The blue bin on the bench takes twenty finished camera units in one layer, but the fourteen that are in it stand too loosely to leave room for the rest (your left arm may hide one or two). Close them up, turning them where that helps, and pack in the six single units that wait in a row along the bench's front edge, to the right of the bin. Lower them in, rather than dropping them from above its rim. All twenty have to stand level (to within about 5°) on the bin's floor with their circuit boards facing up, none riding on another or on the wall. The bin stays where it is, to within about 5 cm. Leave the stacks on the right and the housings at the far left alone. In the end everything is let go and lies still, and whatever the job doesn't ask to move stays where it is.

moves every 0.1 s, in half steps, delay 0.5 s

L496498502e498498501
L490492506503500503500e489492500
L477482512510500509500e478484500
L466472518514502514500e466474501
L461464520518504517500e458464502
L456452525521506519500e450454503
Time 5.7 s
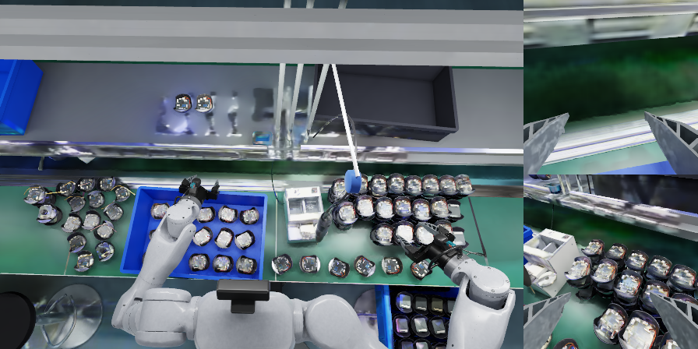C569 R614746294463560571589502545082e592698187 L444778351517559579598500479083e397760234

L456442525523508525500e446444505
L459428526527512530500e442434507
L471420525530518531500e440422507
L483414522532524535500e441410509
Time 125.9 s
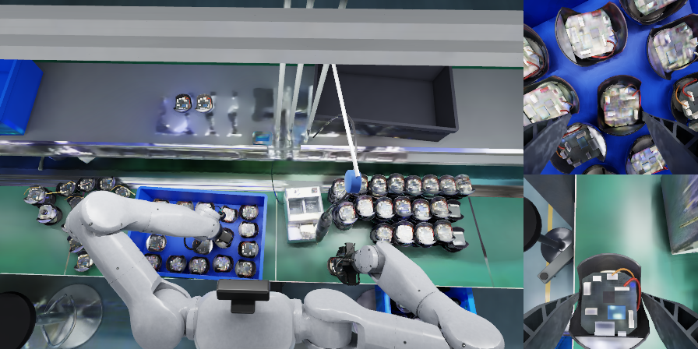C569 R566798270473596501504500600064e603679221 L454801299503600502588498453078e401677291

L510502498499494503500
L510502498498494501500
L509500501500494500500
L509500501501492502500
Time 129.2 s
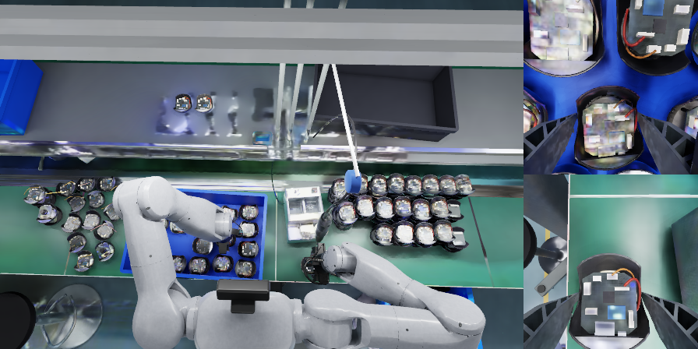C569 R542805270474596501504500600064e607697229 L459812298501600500495500400064e428675301

R470514500 L497500467
R470512501 L497500467
R473512503 L498500479
R475512502 L499500492
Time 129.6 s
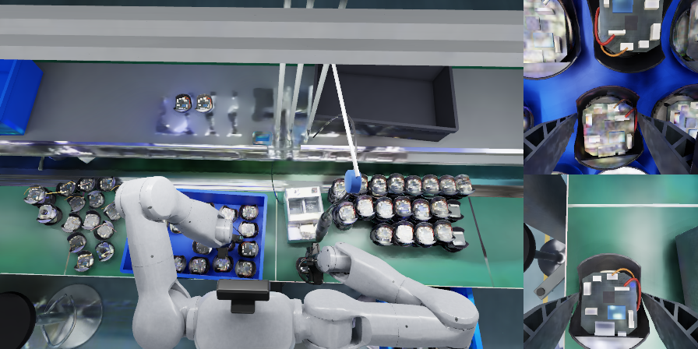C569 R538807271473596501504500600064e607703231 L459811293500600501493501400064e429675301

R478512500 L498500510
R480512499 L498500522
R485510500 L497498525
R492506501501500502516 L496498528
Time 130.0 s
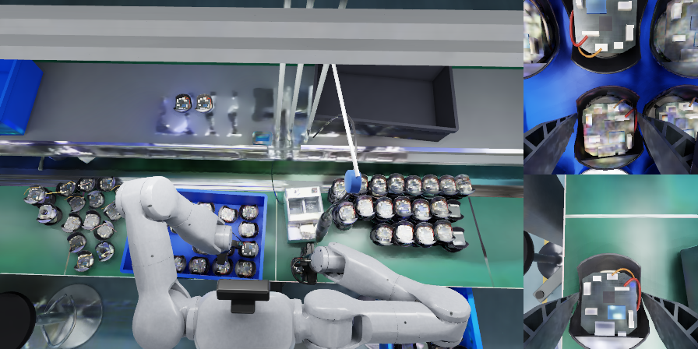C569 R532809271473596501504500600064e607708234 L459811288500600501492501400064e429675301

R498504501500500500516 L497500529
R502502499500500500513 L497500529
R513496499 L496498528
R523492499500500504500 L497498529
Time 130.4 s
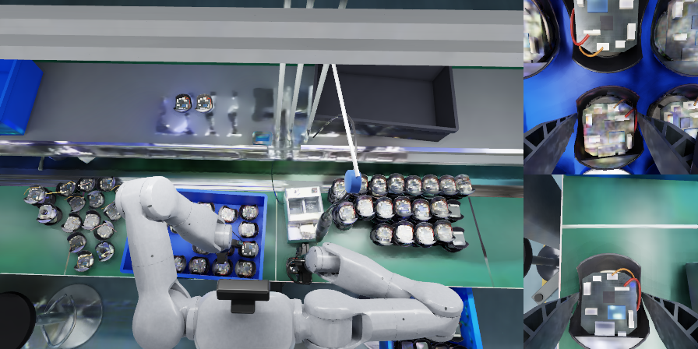C569 R529811271473596501504500600064e606713236 L459811290500600500492500400064e429675301

R530490500 L497498534
R535490501501502502500 L497500534
R530490500 L496500532
R533490502499502503500 L502498532
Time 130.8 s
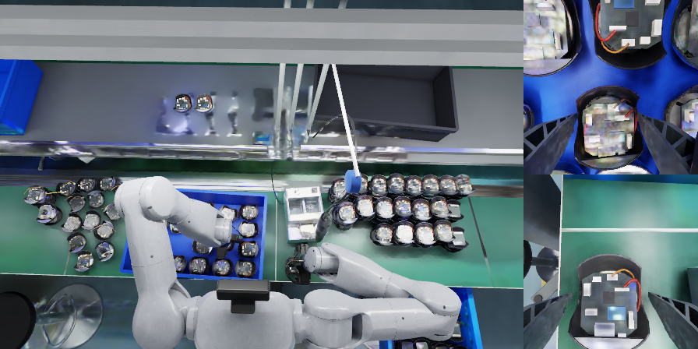C569 R528811271472596501503500600079e606714236 L459811294500600500492500400064e429674301

R530490500 L508498531
R538492502501502502500 L513498531
R535490501 L513500531
R535492501501502502500 L511500526
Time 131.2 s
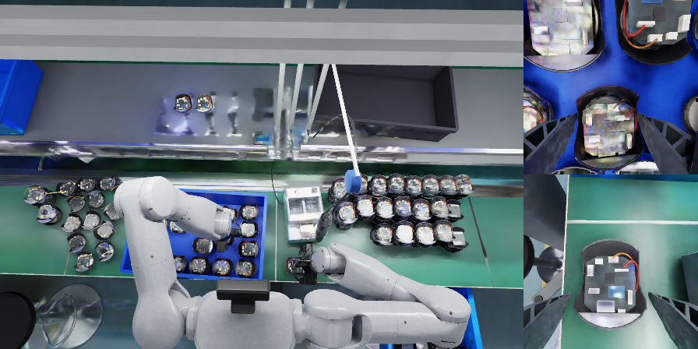C569 R532809270469595501503500600079e607707233 L458811300500600500492500400064e429674301

R530492500 L507500517
R533492502 L504500505
R533492502 L500502500
R535492501
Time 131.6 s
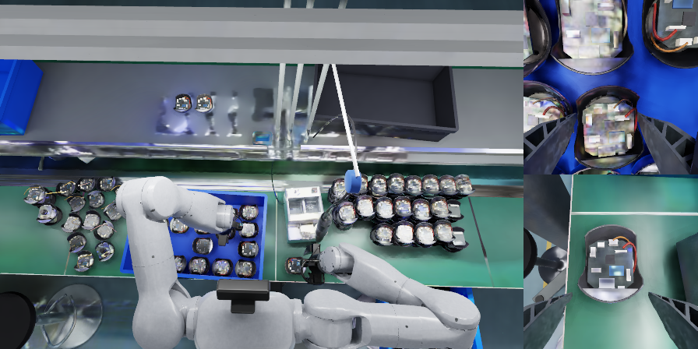C569 R537807270466594501503500600079e607700230 L460811306500600500493500400064e430674301

R535492501 L500502500500500500514
R535494501 L500500500500500500507
R532494500
R532494500499506498500 L500500506
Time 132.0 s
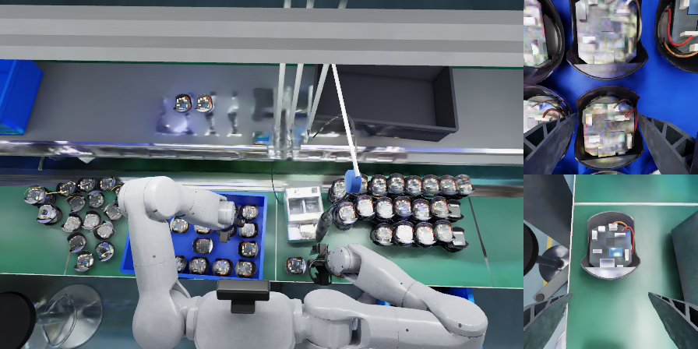C569 R543805270465594501503500600079e607694228 L461811308500600500493500400064e431674301

R534494499498510496500 L500500506
R535494501500510496500 L500500504
R533494502501510497500 L500500504
R530496500499508498500
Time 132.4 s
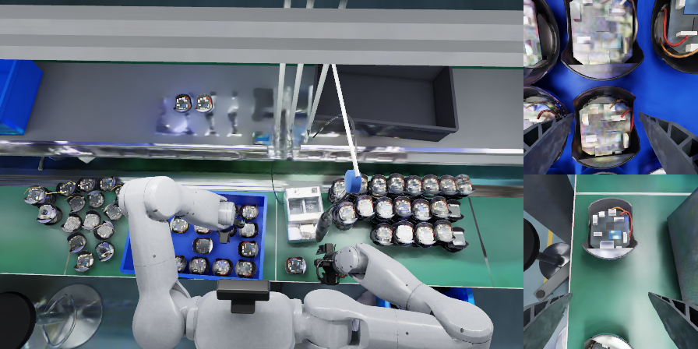C569 R548803270465594501503500600079e606689226 L461811307500600499493499400070e431675301

R529496501499508498500e495492483
R522496502499508498500e496494484
R519496505501510497500
R518498501501512497500
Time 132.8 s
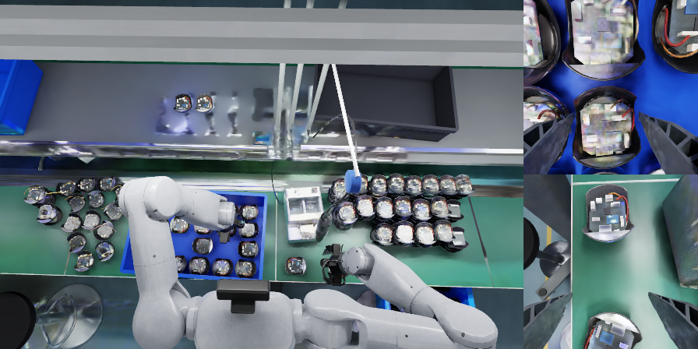C569 R554802270467594503508500600079e605685224 L461811307500600499493499400069e431675301

R519498499501514497500
R517498499499512498500
R515498500499510498500
R515498500499510498500
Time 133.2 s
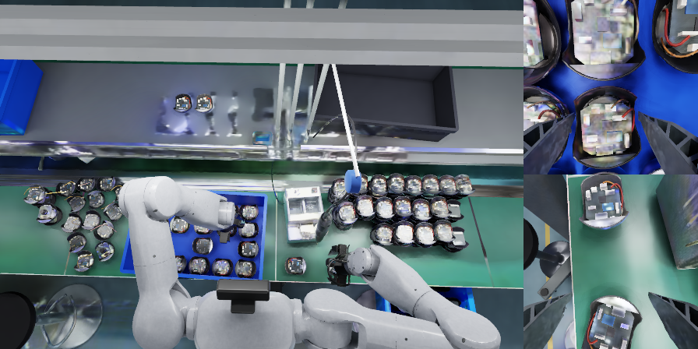C569 R558801269468595504514501599079e604683221 L461811307500600499493499400069e431675301

R513500501501510497500
R513500501501508497500
R511500500499508498500
R511500500499510498500
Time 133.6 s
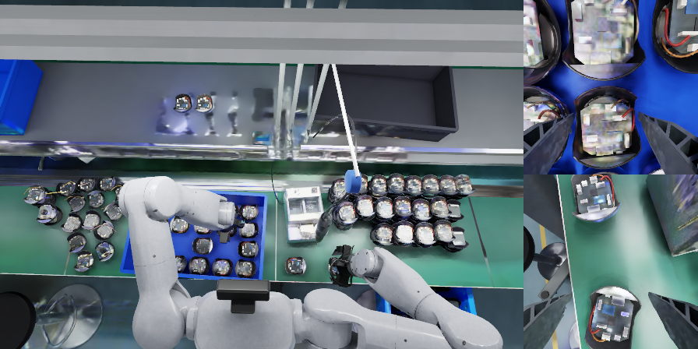C569 R561801269469595506521501598079e603681220 L461811307500600499493499400069e431675301

R512500502499510498500
R513498499499510498500
R513498501501510497500
R513500499501510497500
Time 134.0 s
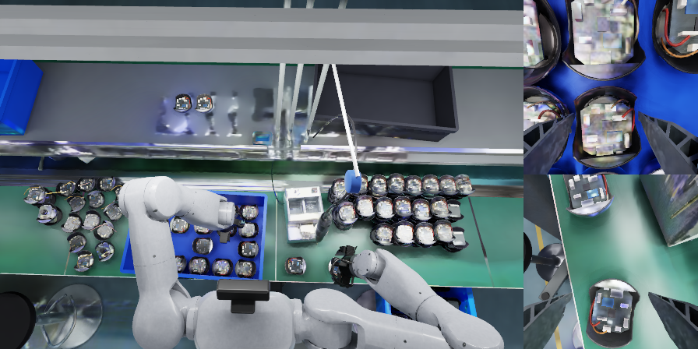C569 R563801269471595508527500596079e603680219 L461811307500600499493499400069e431675301

R511500500499510498500
R511500500499510498500
R507500501499506498500
R504500500
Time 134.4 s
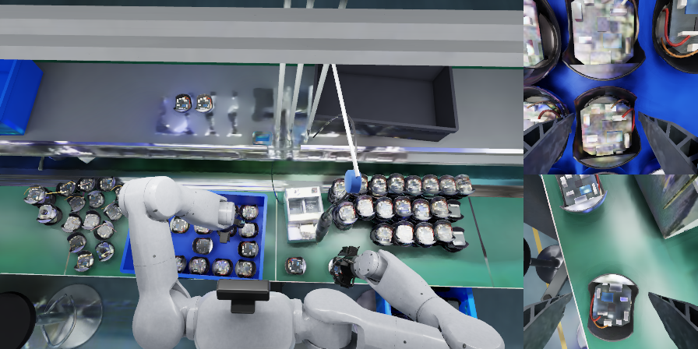C569 R565801269473596509533500594079e603679219 L461811307500600499493499400069e431675301

hold
hold
hold
L499474503
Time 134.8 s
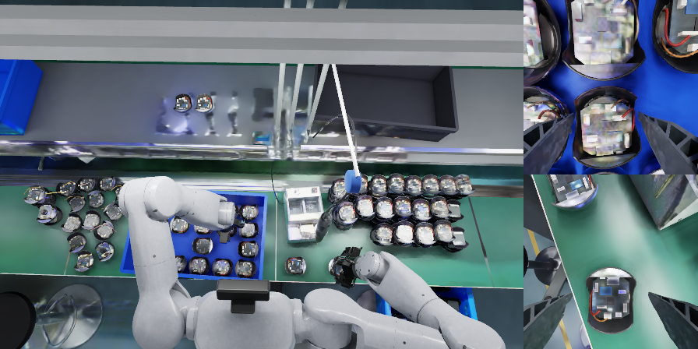C569 R567801269475596510539500592079e602678218 L461811307500600499493499400069e431674301

L499450503
L510438498
L518442491499500498500
L543430474497500493511
L563414463498500490511
L575406461498502490507
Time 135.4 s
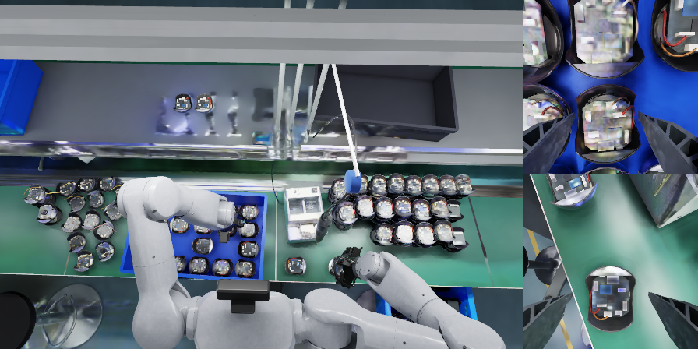C569 R567801269475596510539500592079e602678218 L460808308500600500492500400069e431672300

L573406461498502490500
L560426467498500490500
L548448469499502492500
L548466465497502493500
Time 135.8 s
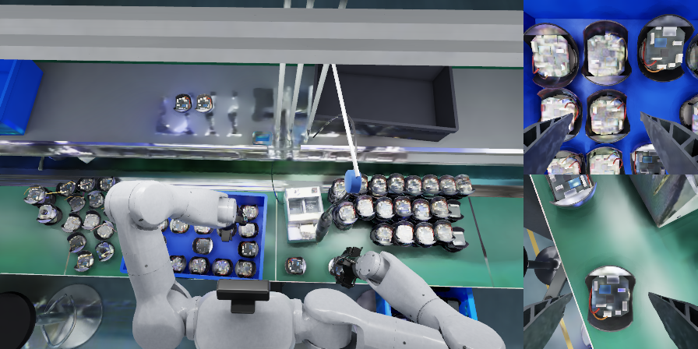C569 R568801269475596510539500592079e602678218 L466795306503600500493501400076e429662294

L557472459497500493500
L559484454499500492500
L560494451498502490500
L559500450496504491500
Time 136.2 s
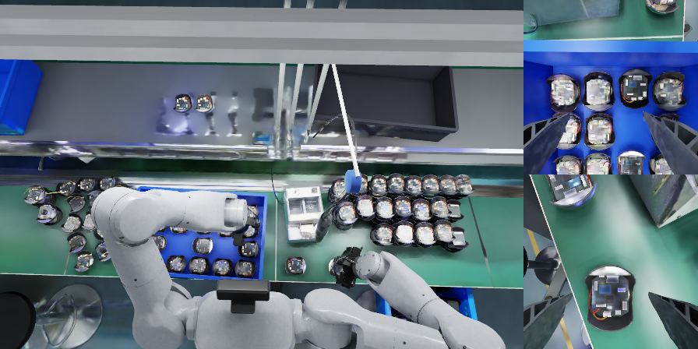C569 R568801269475596510539500592079e602678218 L480779301510600500494501400080e429653287

L560504447496502491500
L560506447496502491500
L557516449494502492500
L556524451494502492500
